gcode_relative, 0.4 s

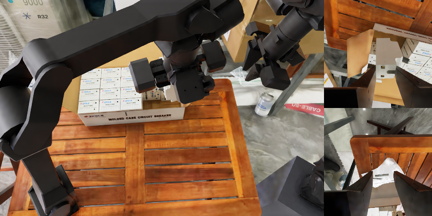R 282 -166 130, 0 34 -94, -100 1 0, 27. L 232 31 187, 30 1 -95, -25 97 -7, 23. Camera -111 80 636, 51 -3 -86, -5 -100 1

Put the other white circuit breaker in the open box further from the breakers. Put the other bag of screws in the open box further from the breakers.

T1 G91 G1 X-1.0 Y-0.5 Z-2.7 A-0.2 B-0.1 C2.0 S22.0
T2 G91 G1 X81.8 Y-7.5 Z-11.7 A4.2 B-1.2 C-10.8 S12.5
